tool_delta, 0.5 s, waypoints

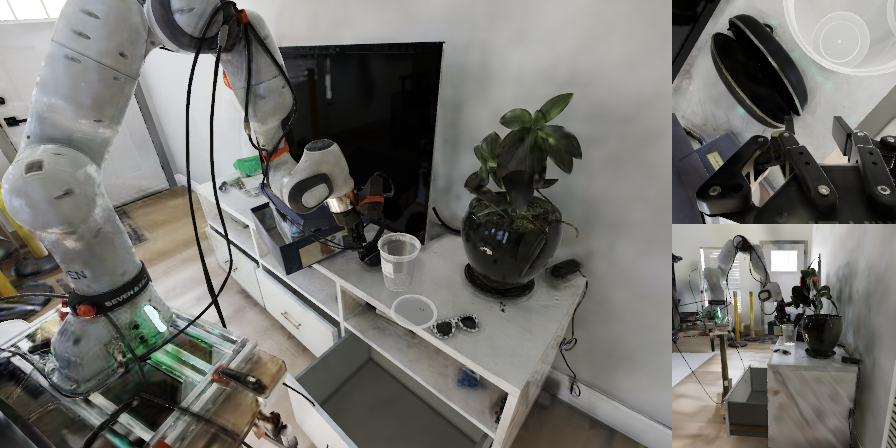R 29 561 787, 27 95 14, -15 18 -97, 42. Camera 1168, -4 52 85, 100 9 0

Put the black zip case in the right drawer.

R506491509502500502499
